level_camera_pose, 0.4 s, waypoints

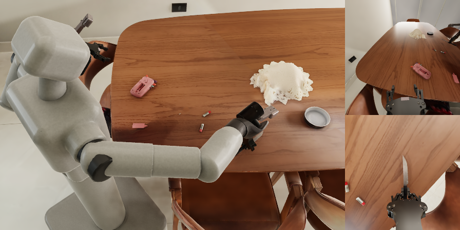R 301 1117 661, 14 98 10, 60 0 -80, 13. L -321 1020 1110, 78 59 20, 26 -1 -97, 71. Camera 1162, 0 81 59, 100 0 0
R575779415514598510560500420013 L420755528578559520526499403071

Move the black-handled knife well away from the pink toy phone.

R575783415514598510560500420000 L420755528578559520526499403070
